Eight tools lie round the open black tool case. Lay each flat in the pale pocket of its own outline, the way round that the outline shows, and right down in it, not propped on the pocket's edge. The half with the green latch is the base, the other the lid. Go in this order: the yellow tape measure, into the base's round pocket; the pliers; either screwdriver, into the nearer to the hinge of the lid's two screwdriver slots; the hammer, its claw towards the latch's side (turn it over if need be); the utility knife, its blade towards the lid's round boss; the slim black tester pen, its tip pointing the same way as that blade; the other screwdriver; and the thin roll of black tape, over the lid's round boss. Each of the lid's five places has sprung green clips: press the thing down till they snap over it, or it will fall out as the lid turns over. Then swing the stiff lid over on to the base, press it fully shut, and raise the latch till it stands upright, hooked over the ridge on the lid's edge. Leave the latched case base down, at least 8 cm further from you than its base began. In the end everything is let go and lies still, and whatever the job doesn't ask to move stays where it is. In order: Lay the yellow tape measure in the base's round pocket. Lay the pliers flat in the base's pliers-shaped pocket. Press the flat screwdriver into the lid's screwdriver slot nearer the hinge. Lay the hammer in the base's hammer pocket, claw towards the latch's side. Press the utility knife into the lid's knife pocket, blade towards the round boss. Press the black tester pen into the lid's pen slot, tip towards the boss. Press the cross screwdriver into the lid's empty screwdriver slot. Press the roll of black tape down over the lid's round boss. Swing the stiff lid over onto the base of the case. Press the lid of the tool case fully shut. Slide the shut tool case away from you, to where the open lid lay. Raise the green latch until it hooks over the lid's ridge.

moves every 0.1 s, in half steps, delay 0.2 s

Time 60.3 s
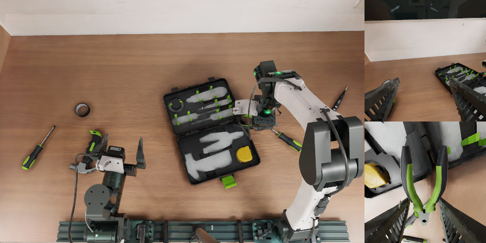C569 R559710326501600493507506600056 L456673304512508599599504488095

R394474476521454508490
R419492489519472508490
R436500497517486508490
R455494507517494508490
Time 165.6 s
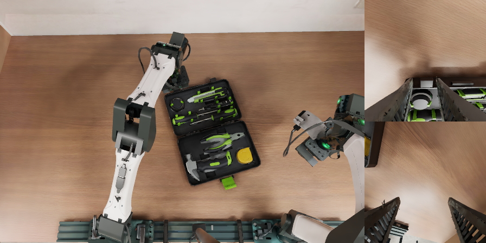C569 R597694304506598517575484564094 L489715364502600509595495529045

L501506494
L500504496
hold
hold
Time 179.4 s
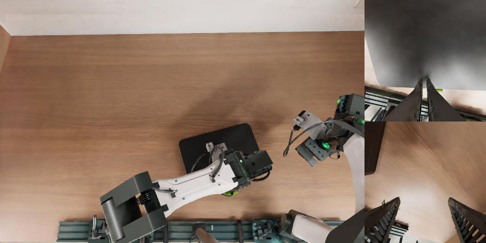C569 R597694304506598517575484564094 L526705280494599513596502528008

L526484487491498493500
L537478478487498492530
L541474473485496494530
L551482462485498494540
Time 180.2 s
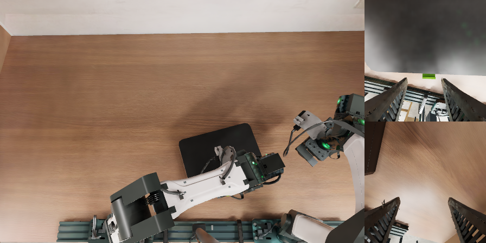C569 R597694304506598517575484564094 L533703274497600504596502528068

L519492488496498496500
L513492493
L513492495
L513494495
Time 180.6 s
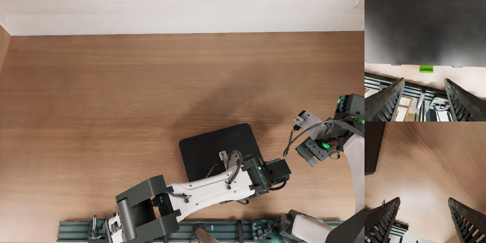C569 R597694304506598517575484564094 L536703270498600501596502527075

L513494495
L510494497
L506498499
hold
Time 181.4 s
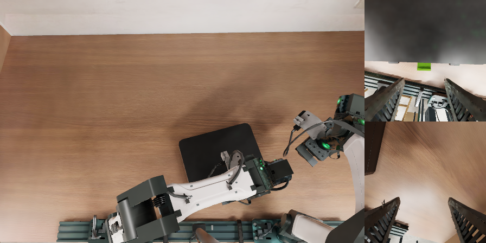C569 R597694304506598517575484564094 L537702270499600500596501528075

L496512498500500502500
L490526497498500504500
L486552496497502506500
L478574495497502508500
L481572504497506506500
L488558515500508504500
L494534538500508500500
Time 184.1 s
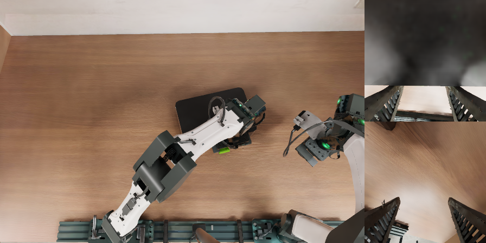C569 R597694304506598517575484564094 L534712308501600499597499525073

L478468501562494521477
L488474497556496517467
L490476497551496514477
L494482497541496509478
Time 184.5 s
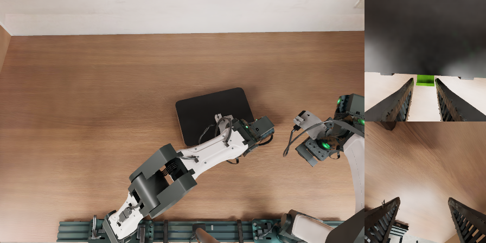C569 R597694304506598517575484564094 L532712306489596525597504525035

L498486496534496504488
L496486500524496499489
L493486505518496498500
L489484511514496500500
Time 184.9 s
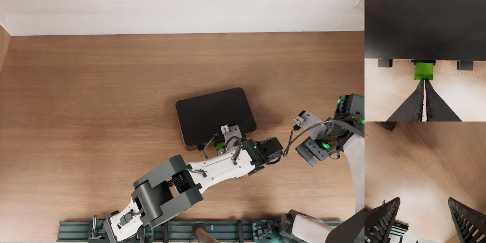C569 R597694304506598517575484564094 L534713302485591540597504525002

L489480511512498499500
L489482511512498499500
L489482509510498499500
L489482509510500499500
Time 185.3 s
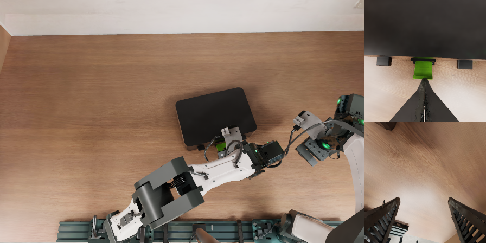C569 R597694304506598517575484564094 L534713302485589542596504526000

L489482509510500499500
L491482507508500499500
L495484507506500499500
L498490504
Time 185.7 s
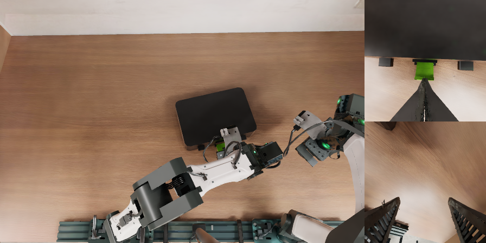C569 R597694304506598517575484564094 L533713303485588544596503527000

hold
hold
hold
hold
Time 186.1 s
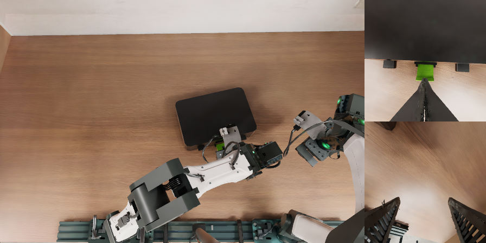C569 R597694304506598517575484564094 L532711303485587547596502527000

hold
L504506486
L507508473498502500500
L510520465
L510530465500502500500
L504538486
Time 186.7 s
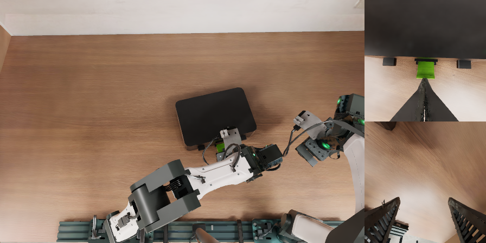C569 R597694304506598517575484564094 L533712301486587547597502525000

L495544506
L488534521
L481528524497500508500
L479516528495500507500
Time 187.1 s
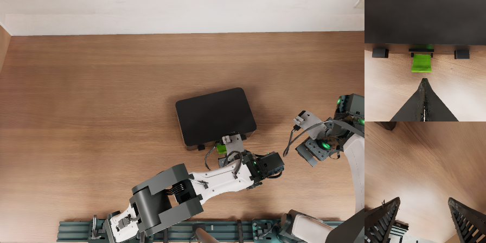C569 R597694304506598517575484564094 L535714299490587548597498524000

L481508528495500509500
L485502528495500507500
L485494541497498506500
L484490551
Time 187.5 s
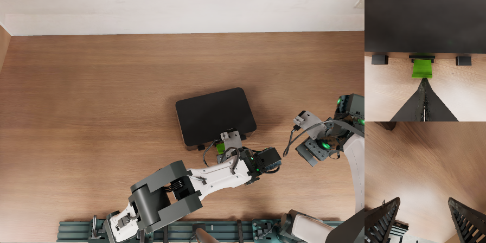C569 R597694304506598517575484564094 L534714301489587548597499523000

L481488560502496504500
L477490562506496505500
L477490564507494505500
L477494560509492507500
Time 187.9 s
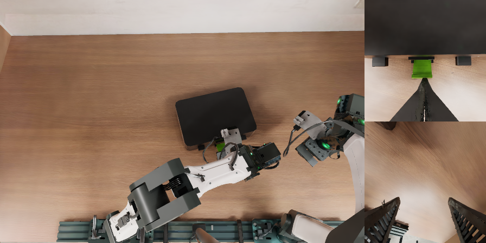C569 R597694304506598517575484564094 L534714302490590543598500521000

L478500554509492507500
L480502538509492507500
L483506524507492509500
L488500501503494508514
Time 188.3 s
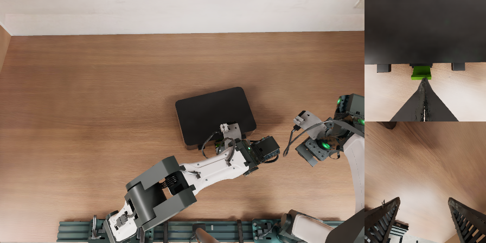C569 R597694304506598517575484564094 L534711306491589545598499521000

L494490481501494506509
L500460482502494504540
L510432485500496500540
L518418500503496492540
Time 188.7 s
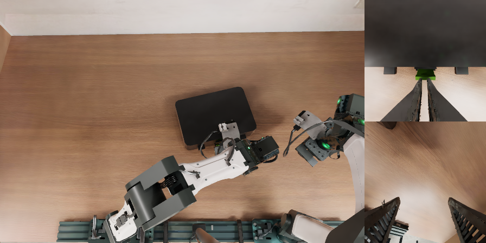C569 R597694304506598517575484564094 L531710305486588546597503523018

L521418506505496489540
L515448506505496493535
L512474503503498494517
L510488501
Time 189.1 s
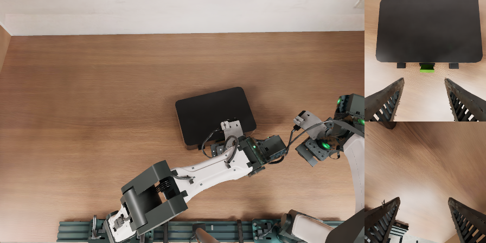C569 R597694304506598517575484564094 L532700304486588546597503524083

L508490501
L508490501
L508490501
L508490501
L506494501
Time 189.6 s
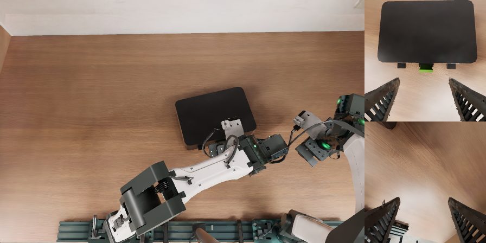C569 R597694304506598517575484564094 L532698304487587547597502524093

L504496500
hold
hold
hold
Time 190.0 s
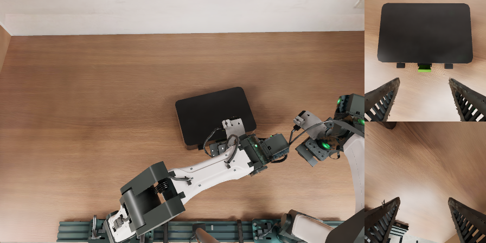C569 R597694304506598517575484564094 L533697304487587547597501524093

hold
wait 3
L500514496500500502460
L501524494500500502460
L501540490500500502460
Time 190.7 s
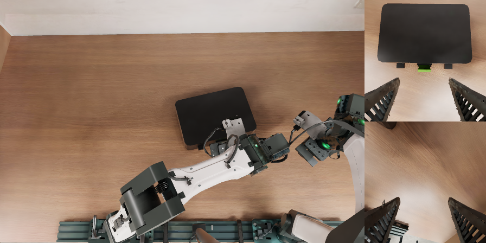C569 R597694304506598517575484564094 L533697304488587547597501524083

L495558487498498504460
L490574485497498506460
L488582484497498508477
L485584488495500511500
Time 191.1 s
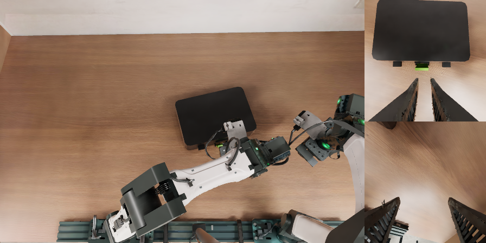C569 R597694304506598517575484564094 L535699303490587548597498524014

L481580492495500511500
L480570502497500512500
L477560511497500512500
L473552521497500512500
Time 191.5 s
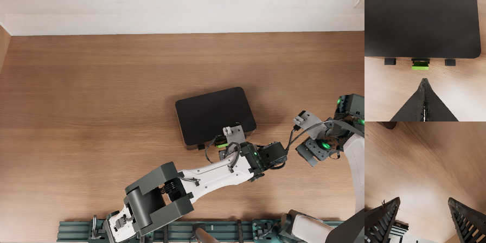C569 R597694304506598517575484564094 L535706302491587548597497524000

L469544527495500511500
L466538532495500511500
L468534533495502511500
L474532531495502511500
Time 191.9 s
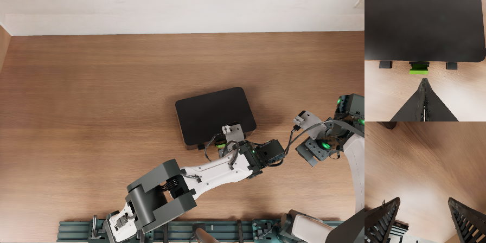C569 R597694304506598517575484564094 L535708305490587548597497525000

L476532530495502509500
L483528528495502507500
L487524527495502506500
L492524519495504506500
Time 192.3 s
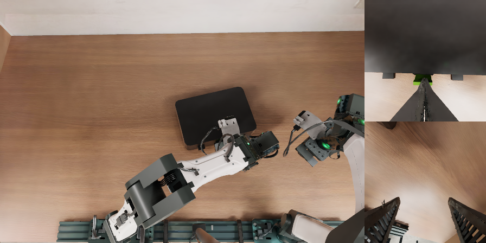C569 R597694304506598517575484564094 L532709309488587548597499526000

L495526511495504506500
L493526511497502506500
L493526511
L492526513
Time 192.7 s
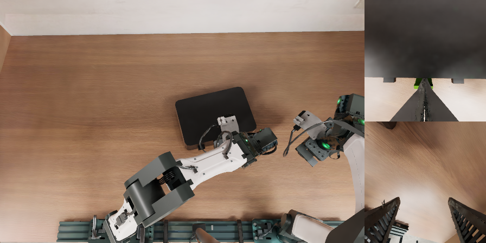C569 R597694304506598517575484564094 L531708311488587547597500524000

L493526511
L491520511
L491512511
L491506511
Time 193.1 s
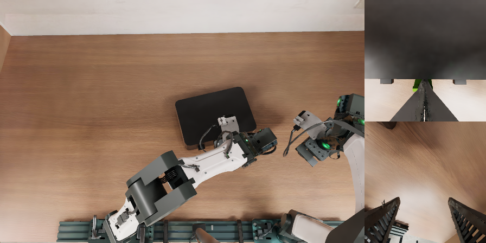C569 R597694304506598517575484564094 L532711311488588546597501523000

L491504509
L491504509
L491504509
L493504509
L491504509
L493504509
L493504509
L493504509
L493504509
L494502503
L494500497
L497490488
L501482478
L504472468
L511462461
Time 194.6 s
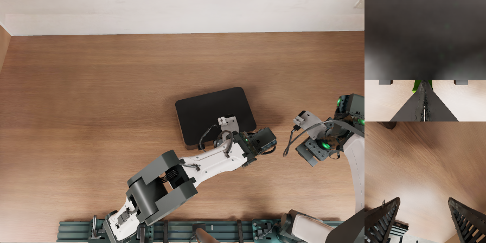C569 R597694304506598517575484564094 L531711311488588546597502523000

L520468452
L527476441503500492500
L525494440501500492500
L519510440501500492500
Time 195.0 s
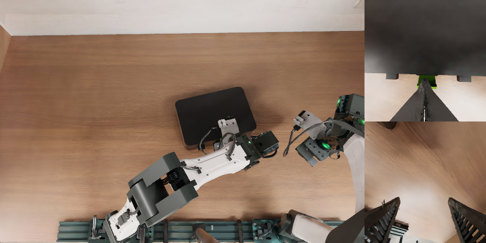C569 R597694304506598517575484564094 L531710308484587546597505525000

L510526451
L501538460
L499536470
L493536471
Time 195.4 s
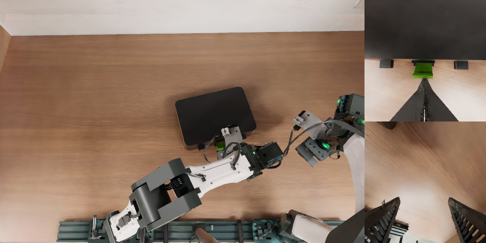C569 R597694304506598517575484564094 L533712304486587547597502525000

L491530475495500506500
L489524475495500506500
L491514477
L493508477
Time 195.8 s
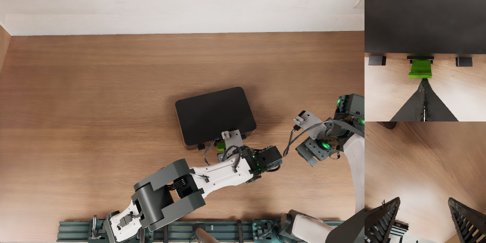C569 R597694304506598517575484564094 L535716302488587548597500524000

L493508477
L493508477
L496504481
L500500486
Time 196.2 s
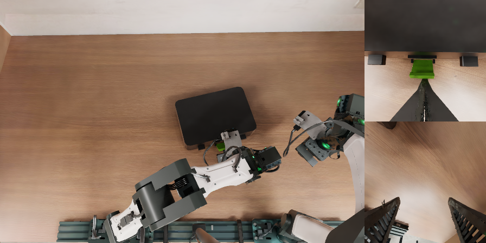C569 R597694304506598517575484564094 L534717302487587547597501525000

L501498488
L501496490
L503494494
L504494498
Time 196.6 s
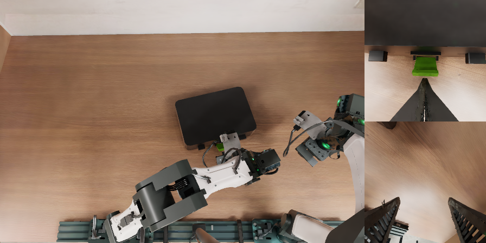C569 R597694304506598517575484564094 L533718301486587547597502525000

L504494500
L504494500
L502494500
L502494500
L504494500
L502494500
L504494500
L504494500
L502496500
hold
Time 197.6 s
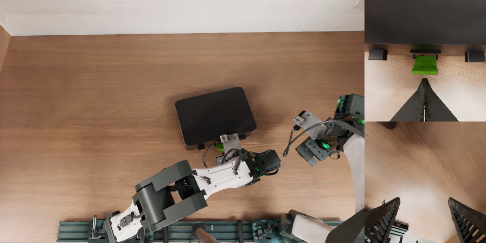C569 R597694304506598517575484564094 L533718300486587547597502525000

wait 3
L499500506
L499500510
L496500518
L495498522
L493492525
L495486528
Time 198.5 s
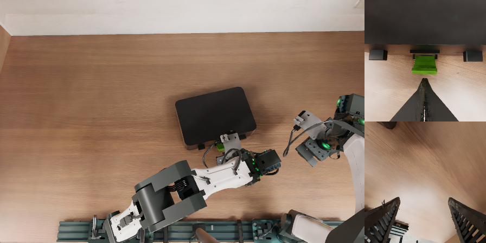C569 R597694304506598517575484564094 L533717300487588547597502524000

L497482528
L501478528
L502476532
L500476538
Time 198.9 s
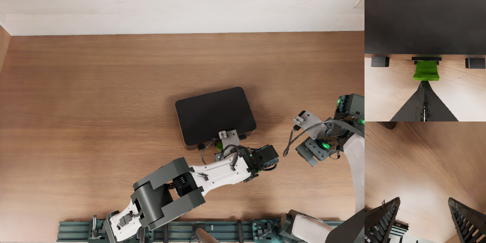C569 R597694304506598517575484564094 L532717303486588546597503524000

L497478542
L495480542
L493484543
L495484544
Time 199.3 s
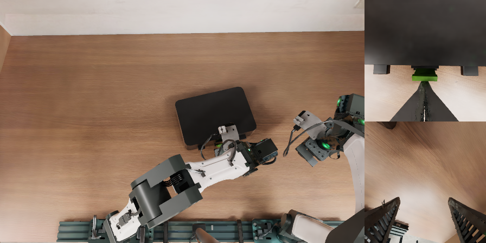C569 R597694304506598517575484564094 L532715306487588546597502524000

L495486540
L496488536
L494488536506498501500
L494486536508496501500
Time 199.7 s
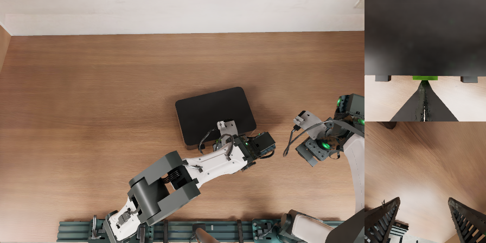C569 R597694304506598517575484564094 L531714308487589544597502523000

L494486536508496501500
L494486536510496501500
L494486536510496501500
L494486536510494501500
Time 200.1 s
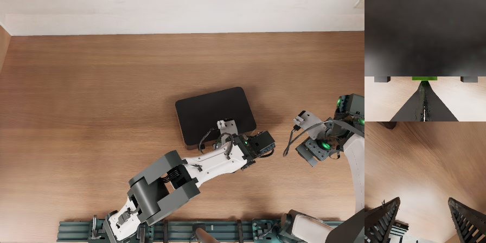C569 R597694304506598517575484564094 L531715308488590543598502522000

L492486533510494501500
L492486533512496503500
L491490527512496503500
L491492523511496505500
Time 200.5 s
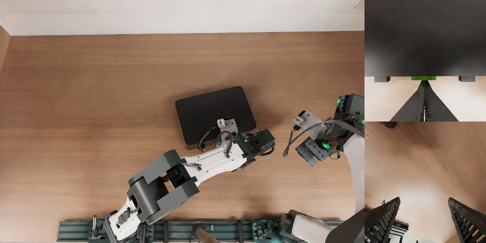C569 R597694304506598517575484564094 L532714309489590542597501522000

L492494521509496505500
L492494521509496505500
L490496517509496505500
L491502511506498505500
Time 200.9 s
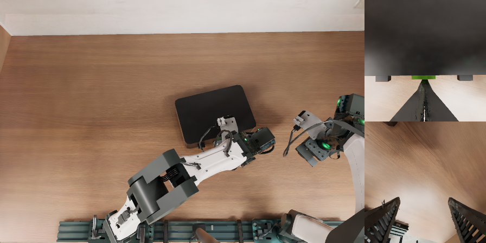C569 R597694304506598517575484564094 L532713311489590543597501523000

L491506505
L494506503
L494506503
L496508502
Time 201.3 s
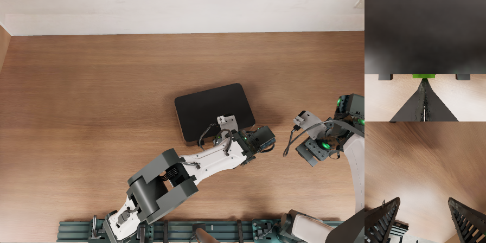C569 R597694304506598517575484564094 L531712312488588546597501524000

L496508500
L496508498
L496508498
L498508498
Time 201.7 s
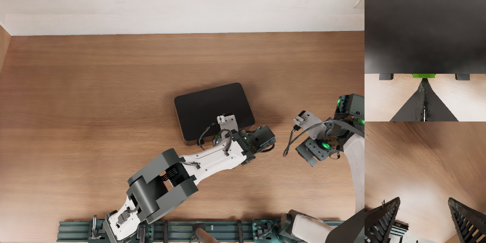C569 R597694304506598517575484564094 L531712313487587547597501524000

L498508498
L498508498
L498508498
L499502490498500500514
L502498484498500500505
L503480476498500502521
L506464468498500500518
L512438469498500498540
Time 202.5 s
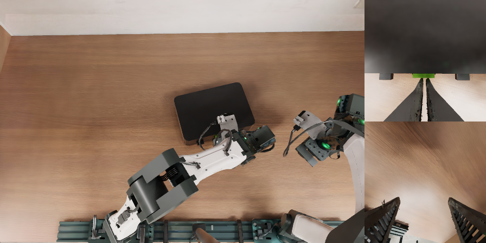C569 R597694304506598517575484564094 L531712313487587547597502524010

L518416468497502494540
L530416469498502486540
L537426462494504481536
L533454456490506483522
